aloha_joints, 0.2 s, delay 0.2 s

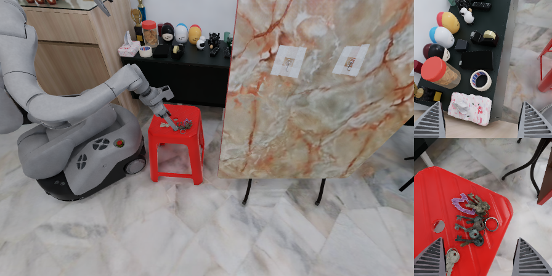R joints -74 -55 21 -119 113 -59 -62, 419 -424 78, 42 -9 -90, -25 -97 -1, 109. L joints -115 69 134 -130 -156 67 55, 442 228 468, 53 -2 -84, -50 -81 -29, 119. Camera 54 -1136 801, 45 51 -73, 78 -62 4
[-2.002, 1.196, 2.334, -2.269, -2.731, 1.172, 0.952, 0.99, -1.287, -0.961, 0.363, -2.073, 1.977, -1.033, -1.083, 0.91]

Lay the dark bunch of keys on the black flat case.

[-2.002, 1.196, 2.334, -2.269, -2.731, 1.172, 0.952, 0.99, -1.221, -1.041, 0.282, -2.001, 2.017, -0.992, -1.081, 0.92]
